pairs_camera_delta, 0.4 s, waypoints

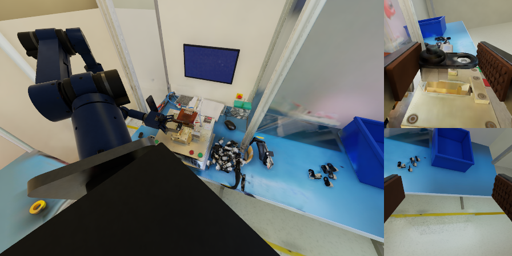R 615 151 -69, 54 1 84, 84 2 -54, 75. L -72 -6 706, 96 27 -11, -29 81 -52, 52. Base. Head 45 47. Camera 753, 0 -68 -73

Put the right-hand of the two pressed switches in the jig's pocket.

R: position x=+0 y=+0 z=+0 rotation rx=+0.0 ry=+0.1 rz=-0.1 | L: position x=+5 y=+8 z=+8 rotation rx=-0.2 ry=-0.5 rz=-0.5 grip=-10 | base forward=+0 left=+0 turn_left=+0.0 | head pan=-0.1 tilt=+0.0
